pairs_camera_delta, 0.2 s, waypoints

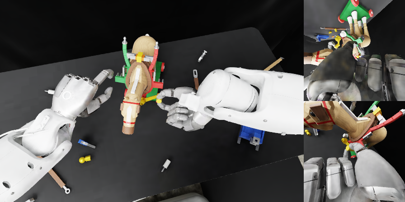R 21 -4 584, -90 -21 38, -9 -76 -65, 13, tips -37 -89 191, -35 -109 191, -18 -80 94, 2 -81 88, 23 -81 82. L -123 -53 575, 43 -35 83, 10 -90 -43, 27, tips -40 82 194, -39 116 194, -17 77 97, 3 78 91, 24 78 85. Camera 727, 0 -34 -94

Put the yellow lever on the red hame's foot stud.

R: position x=+1 y=-4 z=+4 rotation rx=+0.0 ry=+0.0 rz=-0.2 grip=-13 index index_x=+0 index_y=+0 index_z=+0 | L: position x=+0 y=+0 z=+0 rotation rx=+0.1 ry=-0.6 rz=+0.6 grip=+3 thumb thumb_x=+0 thumb_y=+1 thumb_z=+0 index index_x=+0 index_y=-1 index_z=+0 little little_x=+0 little_y=+0 little_z=+0
